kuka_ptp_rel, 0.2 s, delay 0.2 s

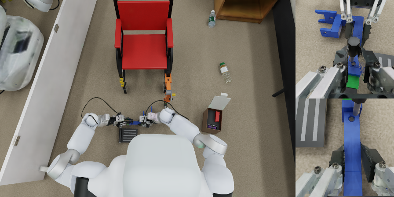R joints -29 74 -39 58 2 -6 -40, 373 107 28, -2 65 -76, 100 4 1, 22. L joints 52 -53 -1 -65 -8 -20 57, 374 150 88, 18 -82 -54, -98 -20 -2, 16. Camera 45 21 1440, 35 2 -94, 6 -100 0

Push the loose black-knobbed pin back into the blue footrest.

R: GRIP(0.0)
L: PTP_REL {A1 0.13, A2 0.07, A3 -0.04, A4 -0.16, A5 -0.01, A6 0.03, A7 -0.03}
L: GRIP(0.0)
